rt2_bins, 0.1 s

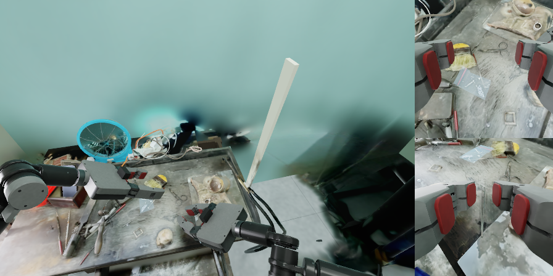R 460 85 43, 45 67 -59, 82 -58 -3, 34. L 549 215 131, 46 -50 -73, -75 -66 -2, 106. Base. Camera 75 -2 787, 75 0 -66, 0 -100 0

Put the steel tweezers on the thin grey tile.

0 128 128 127 128 128 128 178 128 128 128 128 128 128 0 128 128 128
